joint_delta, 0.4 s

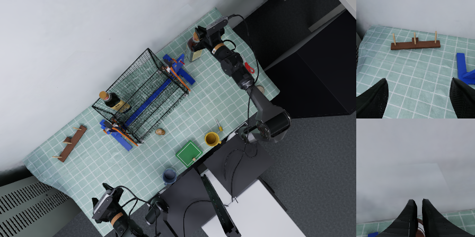R joints -10 94 -76 8 10 -8, 509 -356 287, 90 -9 -43, -10 -99 -1, 8. L joints 12 43 -47 3 42 -3, 239 358 300, 79 25 -56, 27 -96 -5, 60. Camera 252 -44 1085, 3 -2 -100, -63 -78 0

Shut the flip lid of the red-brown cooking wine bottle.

R503516529488490509499 L500500500500500500499
